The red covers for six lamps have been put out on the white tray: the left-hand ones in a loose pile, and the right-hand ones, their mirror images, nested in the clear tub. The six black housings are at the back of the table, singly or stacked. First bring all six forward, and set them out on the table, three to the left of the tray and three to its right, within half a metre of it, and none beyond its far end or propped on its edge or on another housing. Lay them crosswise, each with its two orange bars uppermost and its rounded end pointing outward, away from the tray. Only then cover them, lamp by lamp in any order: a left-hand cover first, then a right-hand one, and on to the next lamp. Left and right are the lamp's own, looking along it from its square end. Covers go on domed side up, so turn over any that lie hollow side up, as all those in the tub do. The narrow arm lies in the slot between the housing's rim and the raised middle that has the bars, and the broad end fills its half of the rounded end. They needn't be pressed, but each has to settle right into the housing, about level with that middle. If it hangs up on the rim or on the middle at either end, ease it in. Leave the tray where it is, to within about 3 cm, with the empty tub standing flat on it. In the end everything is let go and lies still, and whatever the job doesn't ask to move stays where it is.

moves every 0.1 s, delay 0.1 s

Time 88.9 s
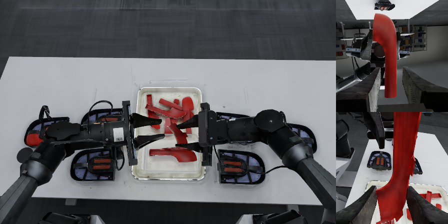C564 R499654305412547508501486599043 L494639305596520520482488598032

L509502503
L508502502
L508502502501500499500
L508501502
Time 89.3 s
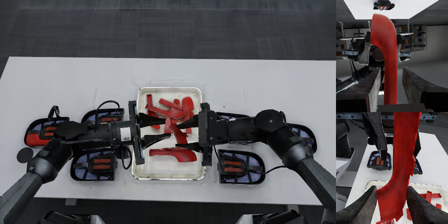C564 R499654305412547508501486599043 L498640305596520520482488598032

L508500502
L509501501
L506500501
L503498501
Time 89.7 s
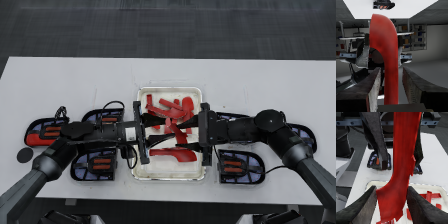C564 R499654305412547508501486599043 L500641306596519520481488598032

L501497501
L501497501
L501497501
L501497501
L500497500
L500498500
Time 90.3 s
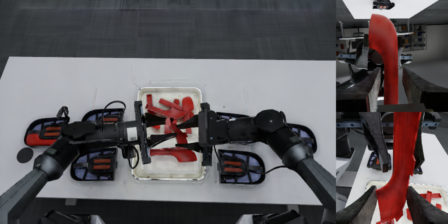C564 R499654305412547508501486599043 L501641306596519521481488598032

hold
L500499500501500499468
L500499500501500499468
L500499500501500500480
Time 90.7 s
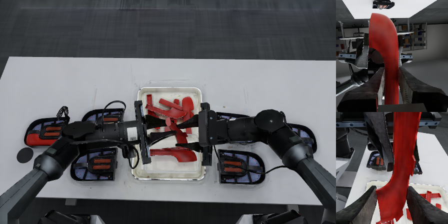C564 R499654305412547508502486599043 L501641306596519521482487597020

L500500500500500500481
L500500500500500500481
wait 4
R500500499500499500522
R500500500500499500522
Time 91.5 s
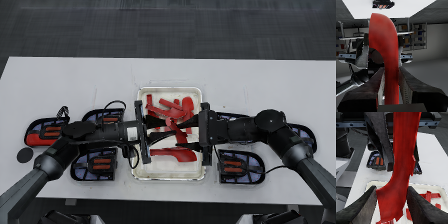C564 R499653305412547508501486599047 L501641306596519521482487597020

R500500500500500500514
hold
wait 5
R511497504499501498500 L485500500500498501490
R522495507498502497500 L470499500501497502490
